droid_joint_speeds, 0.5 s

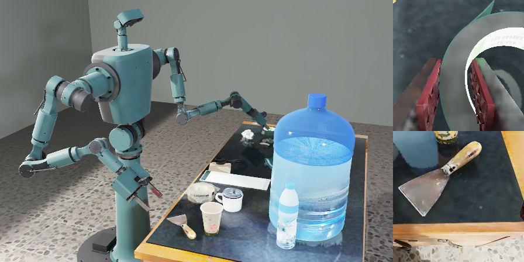R joints 69 -84 71 131 -18 -61 -157, 323 -421 100, 78 0 -63, -2 -100 -3, 86. L joints -102 -98 72 -100 26 66 -19, 513 649 45, 55 44 -71, 62 -78 0, 17. Camera 948 -1674 871, -32 88 -34, 94 34 0

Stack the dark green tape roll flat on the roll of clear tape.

[0.00, 0.00, 0.00, 0.00, 0.00, 0.00, 0.00, 0.00, -0.01, -0.03, 0.03, -0.19, 0.01, 0.18, 0.07, 1.00]
